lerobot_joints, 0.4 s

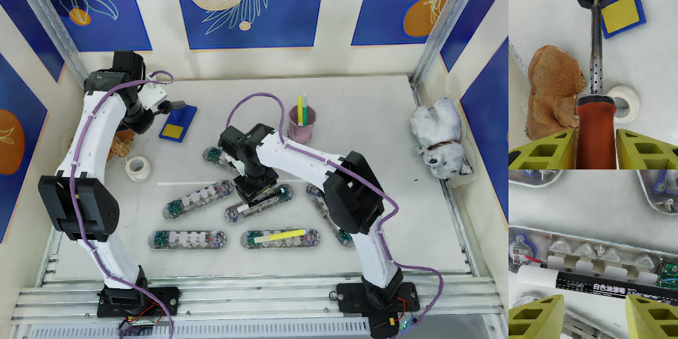R joints 48 120 100 -69 -1 13, 269 -2 75, -2 2 -100, 59 -81 -2, 41. L joints -5 103 105 -69 -12 36, 418 309 221, 38 19 -91, -53 -76 -38, 25. Camera -164 -6 956, 50 1 -86, -2 -100 -2
{"right_j1.pos": 48.4, "right_j2.pos": 120.4, "right_j3.pos": 99.9, "right_j4.pos": -69.2, "right_j5.pos": -0.6, "right_j6.pos": 12.8, "right_grip.pos": 44, "left_j1.pos": -4.5, "left_j2.pos": 103.1, "left_j3.pos": 105.1, "left_j4.pos": -69.2, "left_j5.pos": -12.1, "left_j6.pos": 36.4, "left_grip.pos": 27}

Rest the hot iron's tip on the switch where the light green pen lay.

{"right_j1.pos": 46.3, "right_j2.pos": 116.5, "right_j3.pos": 95.9, "right_j4.pos": -66.3, "right_j5.pos": -2.2, "right_j6.pos": 34.3, "right_grip.pos": 45, "left_j1.pos": -5.4, "left_j2.pos": 109.7, "left_j3.pos": 110.9, "left_j4.pos": -70.5, "left_j5.pos": -12.2, "left_j6.pos": 36.2, "left_grip.pos": 0}
